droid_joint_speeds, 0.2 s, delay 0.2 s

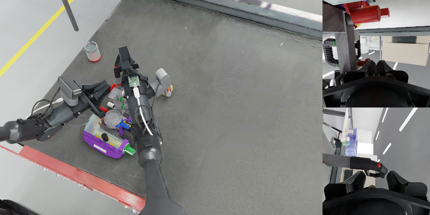R joints 33 115 -83 -8 -36 89, 507 47 272, 80 58 17, -21 1 98, 39. L joints -9 104 -46 16 -49 -9, 466 121 148, 90 -43 -8, 43 90 0, 0. Camera 131 -195 760, 46 17 -87, 35 -94 0

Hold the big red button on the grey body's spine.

[0.00, 0.03, 0.05, 0.02, -0.08, -0.02, 1.00, -0.01, 0.00, 0.00, -0.02, 0.00, 0.01, 1.00]
